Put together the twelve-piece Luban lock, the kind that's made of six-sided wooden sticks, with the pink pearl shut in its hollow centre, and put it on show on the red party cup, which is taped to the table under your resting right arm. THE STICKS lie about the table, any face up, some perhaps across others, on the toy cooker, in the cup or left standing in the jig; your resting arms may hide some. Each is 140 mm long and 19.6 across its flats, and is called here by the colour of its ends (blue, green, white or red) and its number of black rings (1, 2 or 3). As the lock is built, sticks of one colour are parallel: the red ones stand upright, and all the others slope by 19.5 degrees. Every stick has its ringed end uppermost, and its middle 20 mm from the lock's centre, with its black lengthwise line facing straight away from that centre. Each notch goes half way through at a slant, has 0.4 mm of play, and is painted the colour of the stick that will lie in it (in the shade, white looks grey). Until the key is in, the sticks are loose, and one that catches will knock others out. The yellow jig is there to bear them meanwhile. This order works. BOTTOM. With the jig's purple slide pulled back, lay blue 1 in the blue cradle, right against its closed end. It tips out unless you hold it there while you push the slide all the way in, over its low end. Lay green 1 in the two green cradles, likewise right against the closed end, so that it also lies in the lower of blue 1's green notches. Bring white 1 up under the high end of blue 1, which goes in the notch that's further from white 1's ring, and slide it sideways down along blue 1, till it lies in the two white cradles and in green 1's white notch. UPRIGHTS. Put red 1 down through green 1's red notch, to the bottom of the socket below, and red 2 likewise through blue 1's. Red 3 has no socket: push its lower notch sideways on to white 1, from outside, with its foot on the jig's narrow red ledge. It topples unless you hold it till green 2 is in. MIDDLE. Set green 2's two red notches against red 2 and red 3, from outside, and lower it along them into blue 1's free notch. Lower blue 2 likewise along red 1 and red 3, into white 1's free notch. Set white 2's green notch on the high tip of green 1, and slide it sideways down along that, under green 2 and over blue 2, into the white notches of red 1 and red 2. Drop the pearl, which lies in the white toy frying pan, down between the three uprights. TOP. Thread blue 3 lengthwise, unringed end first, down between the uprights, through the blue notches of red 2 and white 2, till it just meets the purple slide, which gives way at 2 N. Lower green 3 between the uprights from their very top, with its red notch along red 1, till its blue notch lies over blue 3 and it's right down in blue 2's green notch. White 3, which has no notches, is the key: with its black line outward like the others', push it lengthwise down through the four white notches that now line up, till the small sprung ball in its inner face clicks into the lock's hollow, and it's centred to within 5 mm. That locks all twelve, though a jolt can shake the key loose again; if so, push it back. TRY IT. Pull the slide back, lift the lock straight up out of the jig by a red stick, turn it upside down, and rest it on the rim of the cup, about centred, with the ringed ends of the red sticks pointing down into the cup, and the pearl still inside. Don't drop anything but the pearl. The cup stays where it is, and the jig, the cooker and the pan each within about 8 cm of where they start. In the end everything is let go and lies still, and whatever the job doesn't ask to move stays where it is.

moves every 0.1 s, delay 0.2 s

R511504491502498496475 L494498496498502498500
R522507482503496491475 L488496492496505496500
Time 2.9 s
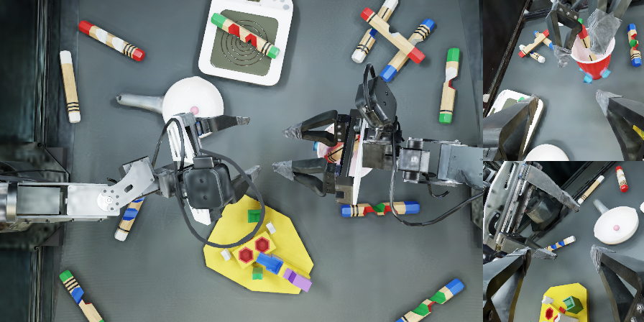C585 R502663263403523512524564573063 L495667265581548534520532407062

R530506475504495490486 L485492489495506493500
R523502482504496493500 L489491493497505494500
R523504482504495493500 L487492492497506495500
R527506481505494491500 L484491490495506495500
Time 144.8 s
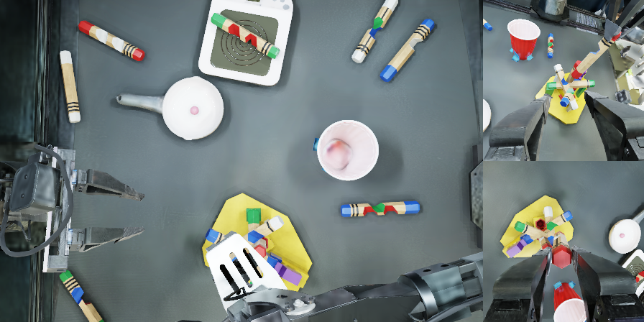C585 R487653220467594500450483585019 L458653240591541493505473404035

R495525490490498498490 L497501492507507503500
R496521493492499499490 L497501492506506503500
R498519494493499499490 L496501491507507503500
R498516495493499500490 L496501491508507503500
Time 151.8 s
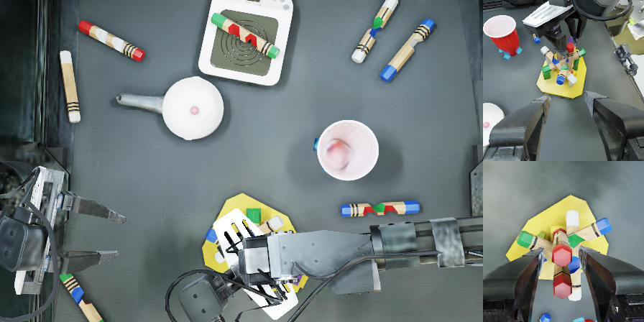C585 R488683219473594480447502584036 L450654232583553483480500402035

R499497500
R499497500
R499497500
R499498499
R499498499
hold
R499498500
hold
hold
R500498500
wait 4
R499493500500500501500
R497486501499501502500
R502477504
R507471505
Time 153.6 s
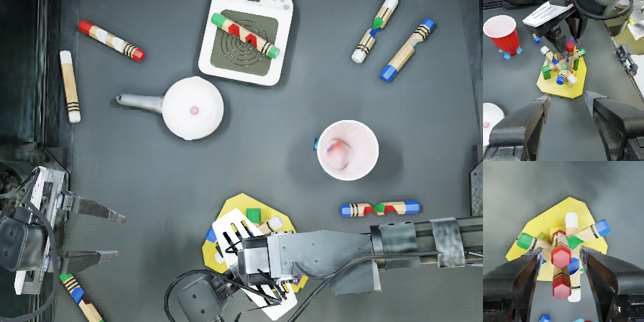C585 R487682219472594480447502585037 L450654232583553483480500402035

R510471518500505500500
R511474530500510498500
R507485527500508498500
R505495531501509497500
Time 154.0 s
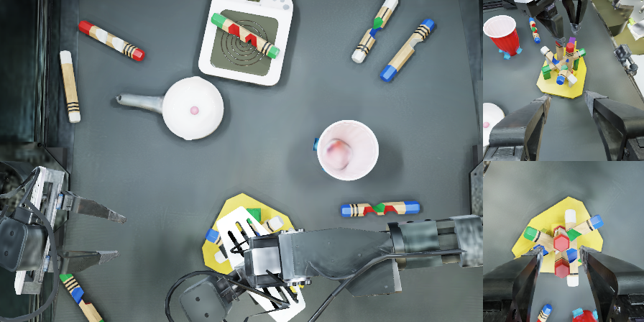C585 R489673221471593480449502586037 L450654232583553483480500402035

R505503535500512495500
R505505539500513494500
R505505543500514494500
R505505544500515494500
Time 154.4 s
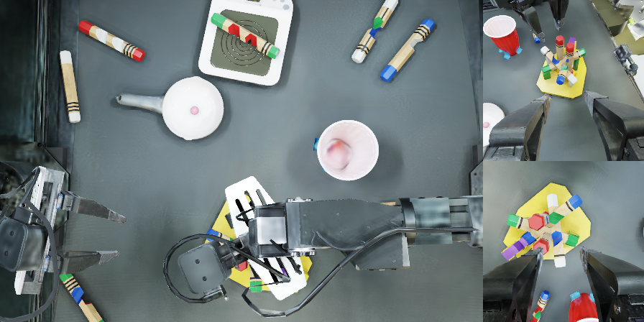C585 R491671232472595483459504591037 L450654232583553483480500402035

R504507540500514494500
R504508541501514494500
R503511542501514493500
R503511540500513493500
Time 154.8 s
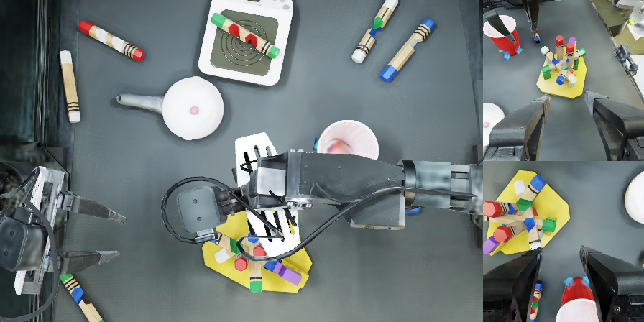C585 R493670246474596488476506597037 L450654232583553483480500402035

R504513542500513493500
R505514544500514493500
R506515540500513493500
R507515542500514493500
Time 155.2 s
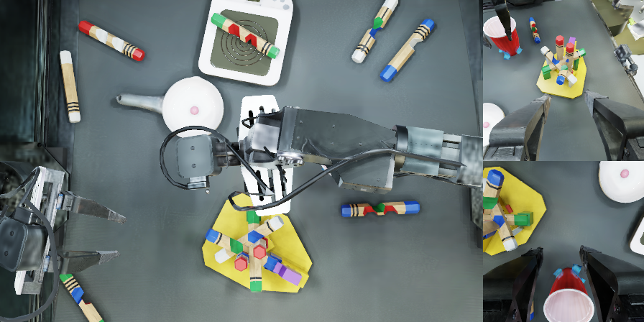C585 R493672259478597492491507599037 L450654232583553483480500402035

R507517542500514493500
R507517540500514493500
R508519541499514494500
R509520541499514494500
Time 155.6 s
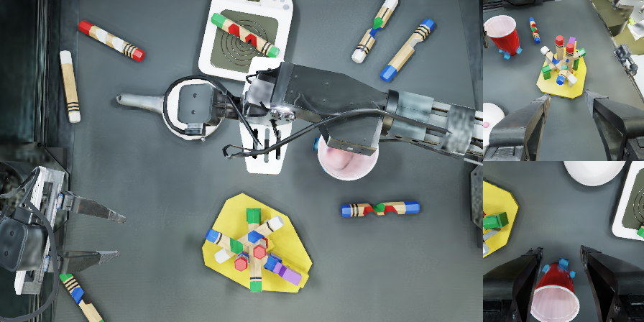C585 R495674273483598495508506599037 L450654232583553483480500402035

R510521541499514493500
R509521542500514493500
R509522542500513493500
R509522541500513493500
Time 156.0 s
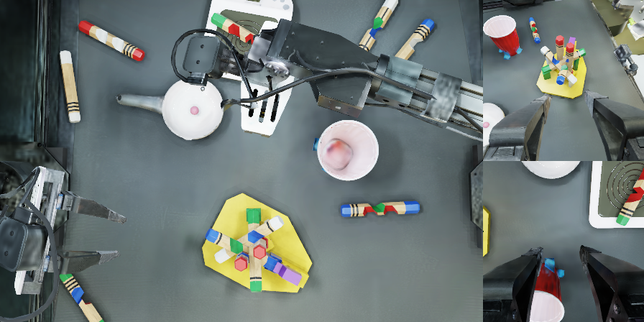C585 R497679286487599497525506597037 L450654232583553483480500402035

R508521541500514494500
R508522539500513494500
R507519535500512494500
R506516529500509495500
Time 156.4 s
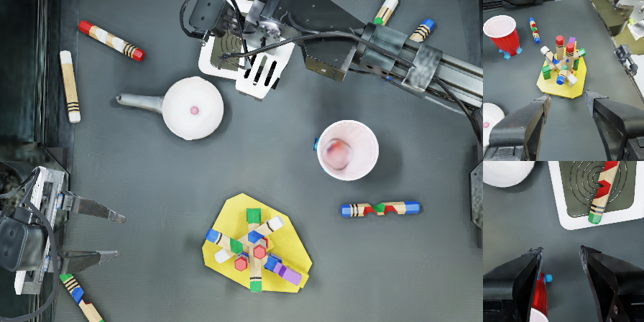C585 R499684299493600499540504592038 L450654232583553483480500402035

R505518521499507496500
R505519515499505497500
R505518512500504497500
R504516511500503497500
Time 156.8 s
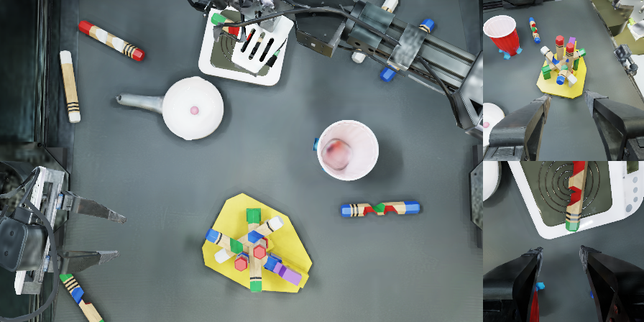C585 R500689308496600499549503587038 L450654232583553483480500402035

R503515509500503498500
R504514509500503498500
R504513510500503498500
R505514509500503497500
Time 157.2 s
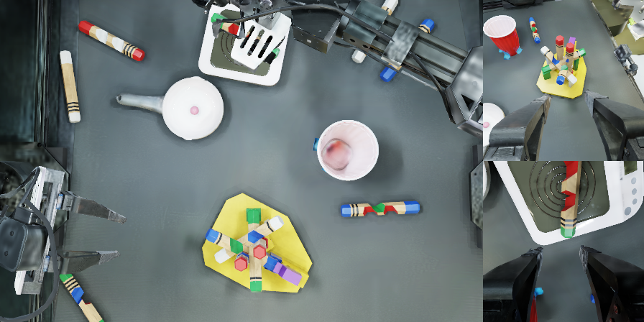C585 R500692310497600499551503586038 L450654232583553483480500402035

R505512506499502497500
R505511504
R505508503
R505508503
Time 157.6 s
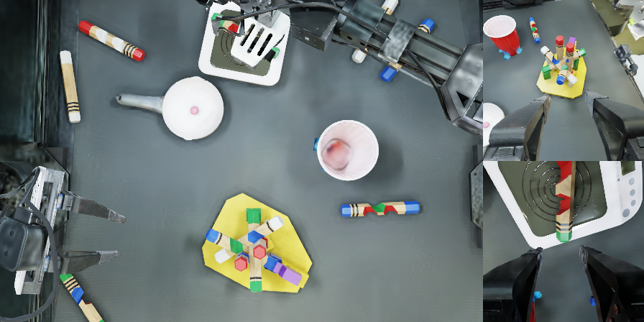C585 R500694311498600499553502585038 L450654232583553483480500402035

R505507503
R505508502
R505507503
R505507502
R503505501
R503504500
R502502500
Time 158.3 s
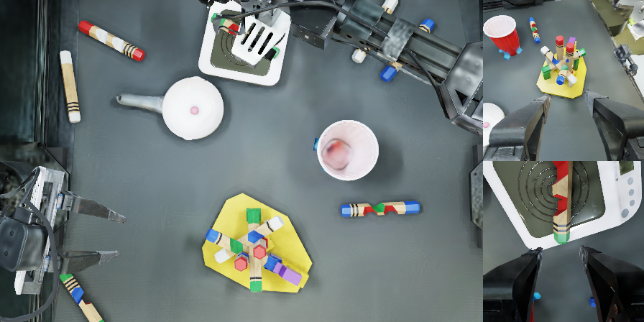C585 R501695312498600499553502585038 L450654232583553483480500402035

hold
hold
hold
hold
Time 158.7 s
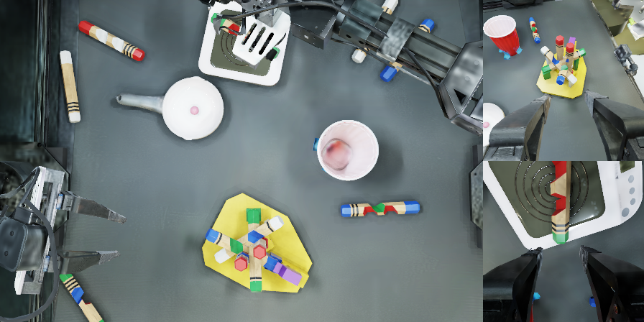C585 R501696312499600498553502585038 L450654232583553483480500402035

R500500500
R501501499
R501510499499499500500
R501516500
R500514501
R500514500
R499513500
